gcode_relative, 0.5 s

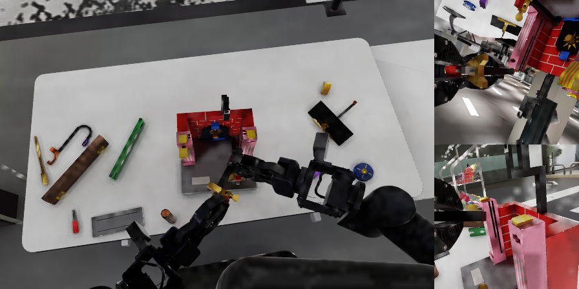R 353 -27 210, 52 78 -36, -30 -24 -93, 14. L 263 26 225, 58 -81 2, 29 23 93, 16. Camera 141 58 925, 35 -7 -93, -19 -98 0

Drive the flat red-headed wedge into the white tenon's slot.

T1 G91 G1 X-0.6 Y0.7 Z0.2 A0.1 B0.0 C0.2 S0.0
T2 G91 G1 X3.8 Y5.1 Z-2.0 A0.0 B0.0 C0.0 S0.0
